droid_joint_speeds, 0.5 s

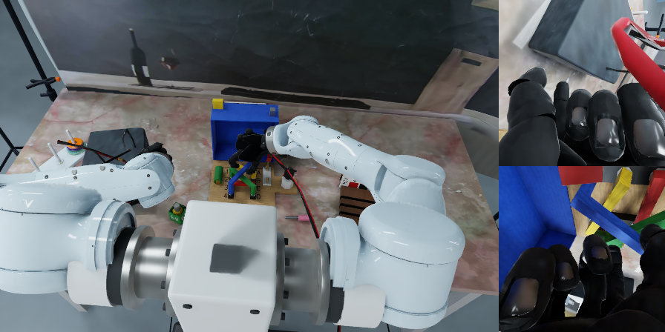R joints -31 -63 7 -66 -62 -31 -8, 476 10 88, -20 14 -97, -54 -84 -1, 25, tips -30 -122 202, -5 -158 189, -7 -127 124, 12 -123 117, 18 -112 91. L joints 51 -28 -15 -129 86 23 -70, 370 255 149, 0 34 -94, 100 0 0, 22, tips -6 131 209, 9 151 197, 4 121 123, 13 120 110, 28 119 94. Camera -191 -32 915, 64 2 -77, 7 -100 3

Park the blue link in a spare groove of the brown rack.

[-0.01, -0.02, -0.01, 0.04, -0.01, 0.01, -0.02, 0.79, 0.003, -0.004, 0.000, 0.000, 0.000, 0.000, 0.000, 0.000, 0.000, 0.000, 0.000, 0.000, 0.000, 0.000, 0.000, 0.00, 0.00, 0.00, 0.00, 0.00, 0.00, 0.00, 0.73, 0.000, 0.000, 0.000, 0.000, 0.000, 0.000, 0.000, 0.000, 0.000, 0.000, 0.000, 0.000, 0.000, 0.000, 0.000]
